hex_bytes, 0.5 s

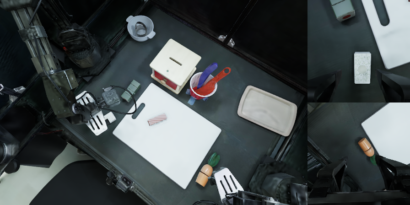R 188 576 -143, -17 98 -7, -38 0 93, 65. L -206 633 105, 13 99 11, 54 3 -84, 57. Camera 703, -2 97 24, 100 2 0

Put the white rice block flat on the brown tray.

8008008008008008000007E380C8318008008001A4
